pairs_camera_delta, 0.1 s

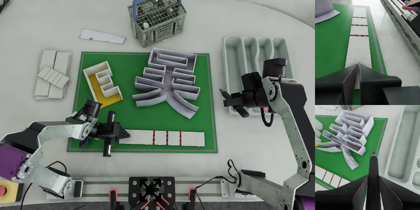R 261 -15 759, -25 4 97, 95 -17 25, 21. L -116 118 851, 70 27 66, -4 94 -35, 0. Camera 861, 1 -35 -94

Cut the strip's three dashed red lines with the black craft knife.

R: position x=-25 y=+12 z=-7 rotation rx=-5.2 ry=+1.4 rz=+0.6 grip=-21 | L: position x=-2 y=+3 z=+3 rotation rx=-0.4 ry=-0.6 rz=-0.1
